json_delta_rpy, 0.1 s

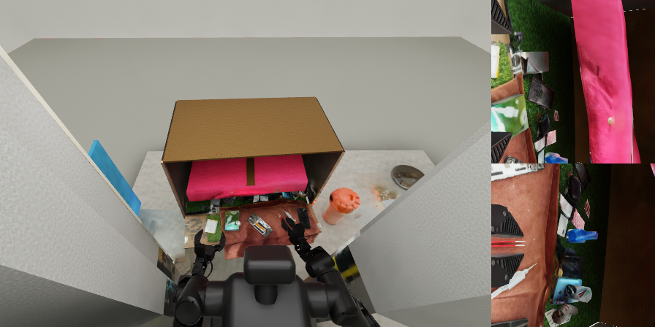R 461 -188 41, 85 27 -45, 29 -96 -3, 20. L 369 241 135, 95 -12 -29, -13 -99 -1, 108. Camera -93 61 1262, 64 0 -77, -1 -100 0

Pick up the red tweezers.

{"right": {"position": {"x": 1.5, "y": 1.6, "z": -2.5}, "grip": 0.17}}
